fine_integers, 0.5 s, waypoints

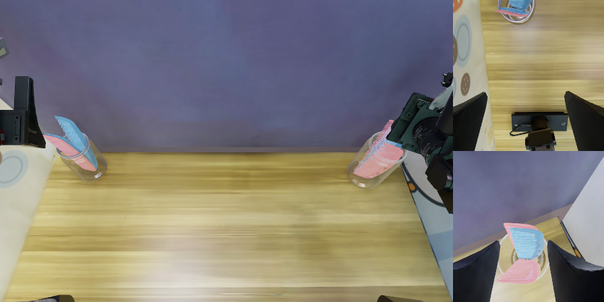R 364 -385 229, 84 -31 -44, -37 -93 -5, 53. L 271 356 321, 48 0 -88, 0 -100 0, 87. Camera 1 3 717, 53 0 -85, 0 -100 0
36358,-38537,22940,24841,-5182,15715,5291,27050,35571,32104,30391,9,7813,8700

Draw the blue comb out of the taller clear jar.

37332,-39066,20383,25060,-5375,15296,5178,27052,35571,32106,30391,8,7815,8700
